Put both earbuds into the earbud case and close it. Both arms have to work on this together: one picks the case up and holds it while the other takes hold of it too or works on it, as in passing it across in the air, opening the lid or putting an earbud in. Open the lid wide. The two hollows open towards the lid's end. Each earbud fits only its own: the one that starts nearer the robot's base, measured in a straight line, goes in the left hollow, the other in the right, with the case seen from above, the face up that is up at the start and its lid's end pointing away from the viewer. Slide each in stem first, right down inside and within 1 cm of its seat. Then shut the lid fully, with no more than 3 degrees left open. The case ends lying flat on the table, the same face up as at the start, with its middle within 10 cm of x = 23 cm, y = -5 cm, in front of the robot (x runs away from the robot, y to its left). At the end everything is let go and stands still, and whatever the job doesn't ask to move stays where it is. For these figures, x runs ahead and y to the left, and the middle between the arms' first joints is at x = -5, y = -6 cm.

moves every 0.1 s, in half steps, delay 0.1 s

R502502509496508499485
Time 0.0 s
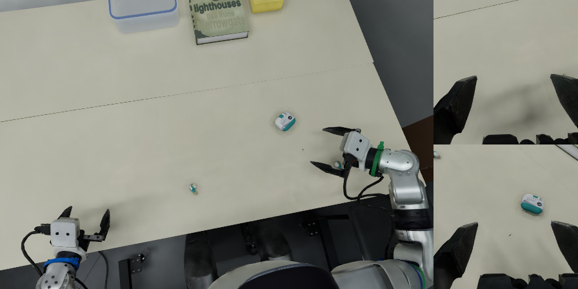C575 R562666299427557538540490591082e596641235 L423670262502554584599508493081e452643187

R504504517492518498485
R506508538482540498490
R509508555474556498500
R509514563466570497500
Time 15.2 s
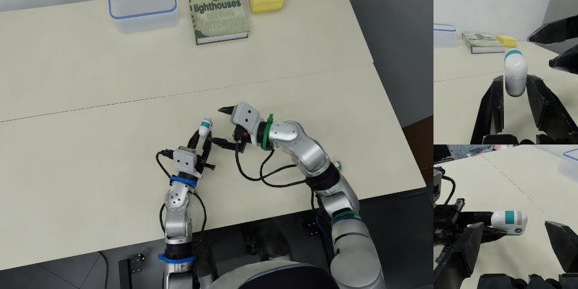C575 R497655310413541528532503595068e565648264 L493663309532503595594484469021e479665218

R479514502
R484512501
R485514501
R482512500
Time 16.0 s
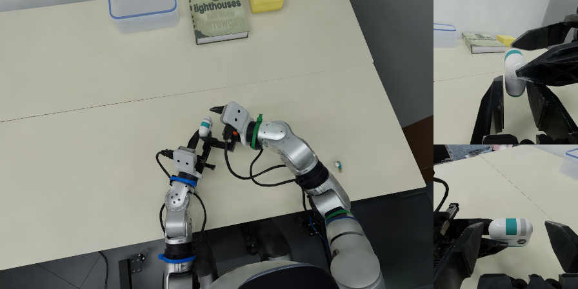C575 R492658311413540529533503594068e561649264 L493663309532503595594484469021e479665218

R493504496500498500491
R497504495500498500482
R497504495500500500482
R497504497500500498482
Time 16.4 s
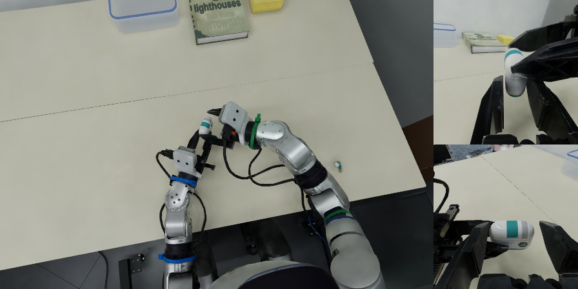C575 R491658311412539528532503595054e560649264 L493663309532503595594484469021e479665218

R500504500500502498482
R500504500500502498491
R500504500500502498491
R500504500500500500491
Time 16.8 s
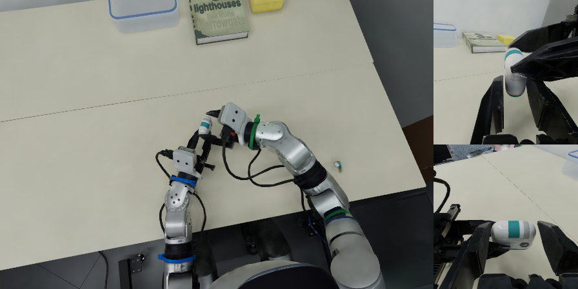C575 R491658311413539528532503595051e560649264 L493663309532503595594485469021e479665218

hold
hold
hold
hold
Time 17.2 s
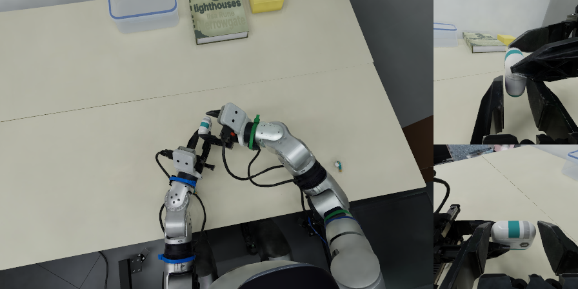C575 R491658311413539528532503595051e560649264 L493664309532503595594484469021e479665218

hold
R500502500497500493490 L500498500504502509490
R502502500494500489490 L498498502506502518490
R500502500494500482490 L498500502511502527490
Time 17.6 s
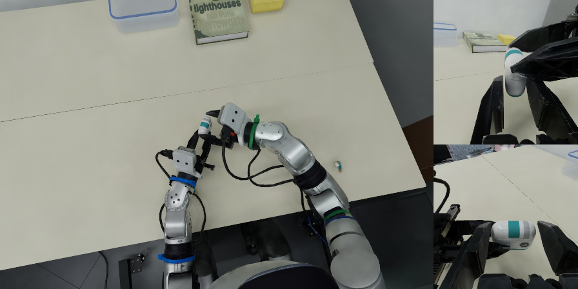C575 R491658311413540528532503595051e560648265 L493664309532503595594486469021e479665218

R502500500492500480490 L497498503514502532490
R502500500492500478490 L497498503515502536490
R502500500491500477490 L497498503514502540490
R502502500489500475490 L498500502515502542490
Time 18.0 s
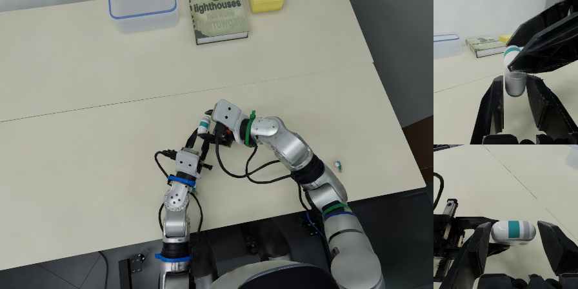C575 R490658311418551526532502595051e558645268 L492664310532503595595504468021e477664218

R502502500489500475490 L497498503515502544490
R502502500489500475490 L495498503517502545490
R502502500489500475490 L495498503517502545490
R502502500489500473490 L495496503519502545490
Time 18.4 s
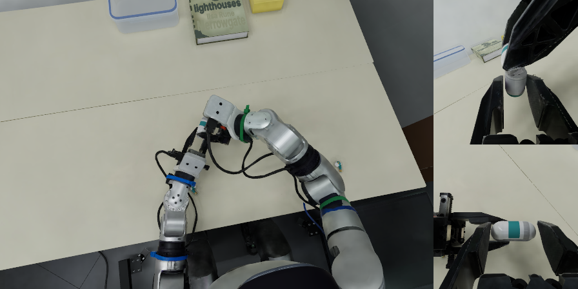C575 R490658311426564523532503595051e554638273 L491665310532504595590529468021e473664219

R502500500489500473490 L493496503518502547490
R500500500489500473490 L495494503518502547490
R500500500489500473490 L495494503518502547490
R500500500489500473490 L495494503517500545490
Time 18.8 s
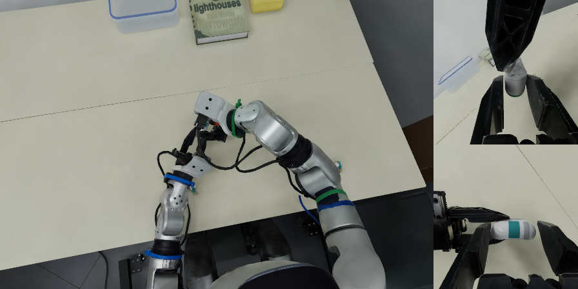C575 R490658311438576519532503595051e549631276 L490665310533504594579554471021e470662219

R500500500489500475490 L495492503517500545490
R500500502491500476490 L495492505517500543490
R498498502492500478490 L495490505518502541490
R498496502494500478490 L495490505516502538490
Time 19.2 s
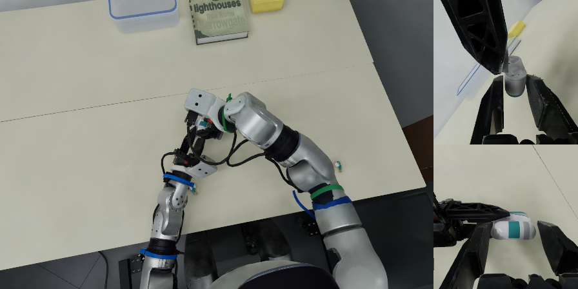C575 R490659311450586514533504594051e542623277 L489665311532505595562574475021e467661220

R498498502494498480490 L495490503515502536490
R498498502494498482490 L495488503516500532490
R498496502495498485490 L495488503514500530490
R498494502498498491490 L497486503512500519490
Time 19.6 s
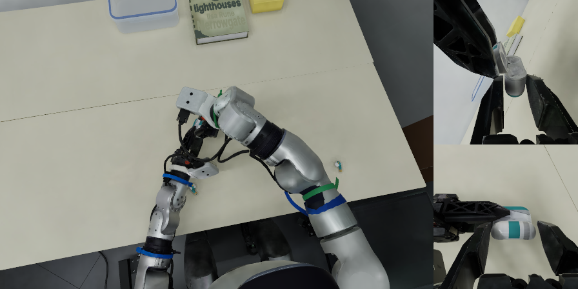C575 R490659311461592510533504594051e535616275 L488665311532505594546586480021e464660220

R500494502 L499486504508500512490
R498494502 L501486504507500504490
R497492503 L499484504505500503490
R497490503 L499484504506500501490
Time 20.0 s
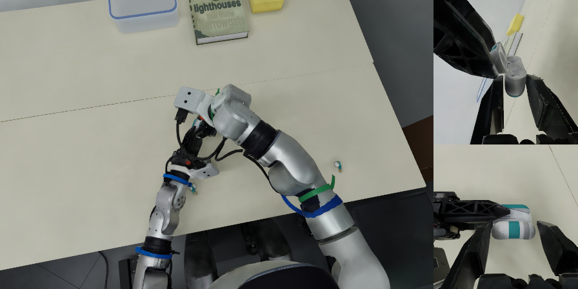C575 R490659311463593508533504594049e532614274 L488665311532506595541589481021e464660221

R498492502 L499484504506500501490
R502498500500502498482 L495488503506498501490
R502500500498502500482 L493490503
R504502501498502500482 L493492503
